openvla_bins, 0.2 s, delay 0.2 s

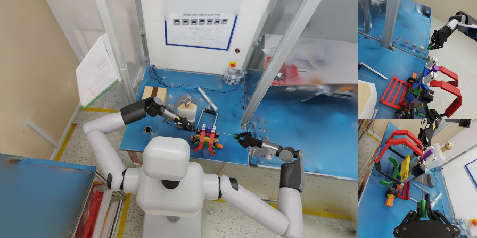R 322 98 1095, -76 -28 59, 16 -96 -25, 12. L 82 54 1129, 79 46 40, 7 59 -81, 21. Camera 1173, 1 -52 -85

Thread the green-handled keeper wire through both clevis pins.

126 128 128 128 128 128 0 128 128 128 128 128 128 72
